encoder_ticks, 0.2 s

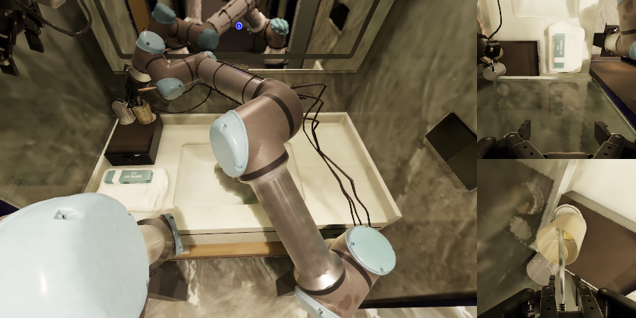R joints 128 -40 50 -129 -68 -75, 590 405 210, 13 57 -81, -85 -36 -39, 26. L joints -69 -69 -83 -110 110 -67, 319 418 523, 0 37 -93, -100 0 0, 88. Camera -113 4 751, 60 -5 -80, -5 -100 2
3500,1596,2613,583,1274,1190,26,1267,1264,1109,794,3301,1281,88

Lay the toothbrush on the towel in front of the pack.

3503,1603,2608,578,1273,1191,26,1267,1264,1109,794,3301,1281,88
